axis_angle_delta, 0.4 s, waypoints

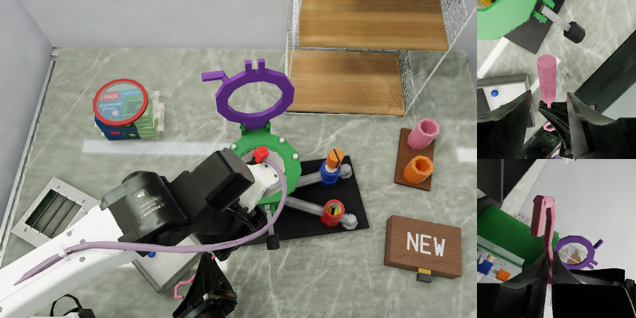R 143 84 141, 86 44 -26, -3 54 84, 5. L 181 38 209, 24 -41 -88, -75 -65 10, 40. Camera 6 -4 869, 43 5 -90, 5 -100 -3

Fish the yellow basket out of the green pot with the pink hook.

right position: 0.1 0.0 0.0; rotation: 0.75 0.35 -0.56 0.6; gripper: 0.0
left position: 0.5 -0.5 -2.0; rotation: 0.61 -0.16 0.78 1.1; gripper: 4.0
